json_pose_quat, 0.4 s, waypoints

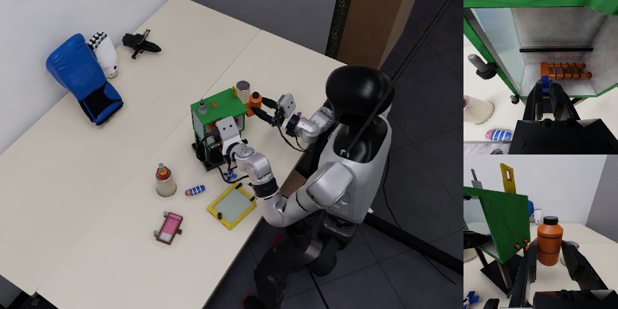R 313 -87 155, 100 0 9, 0 -100 0, 38. L 363 59 139, 80 -45 -39, -49 -87 -1, 10. Camera -96 729 1237, 29 -48 -83, -85 -52 0
{"right": {"position": [0.313, -0.087, 0.155], "rotation": [0.001, 0.674, 0.001, 0.738], "gripper": 0.038}, "left": {"position": [0.363, 0.059, 0.139], "rotation": [0.139, 0.806, -0.214, 0.534], "gripper": 0.010}}

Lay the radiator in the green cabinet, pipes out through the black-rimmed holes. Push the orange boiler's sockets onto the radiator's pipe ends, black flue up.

{"right": {"position": [0.312, -0.087, 0.155], "rotation": [0.000, 0.674, 0.001, 0.738], "gripper": 0.000}, "left": {"position": [0.356, 0.048, 0.139], "rotation": [0.139, 0.805, -0.214, 0.535], "gripper": 0.000}}
